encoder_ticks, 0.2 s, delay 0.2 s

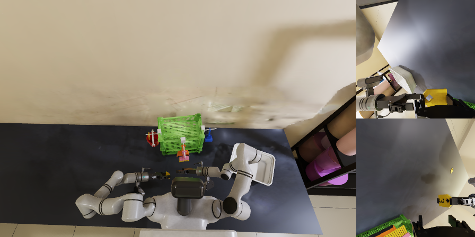R joints 85 66 154 -119 106 -37 212, 258 17 193, 19 80 -57, -43 59 68, 63. L joints 3 -66 124 103 44 45 49, 230 115 174, 23 -86 -46, 49 51 -70, 52. Camera -126 14 1422, 54 2 -84, 3 -100 -1
3014,2799,3796,690,3256,1625,4459,63,2079,1297,3459,3215,2547,2556,2602,52

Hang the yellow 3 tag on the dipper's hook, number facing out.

3111,2785,3723,697,3056,1667,4251,64,2079,1297,3459,3215,2547,2556,2602,11
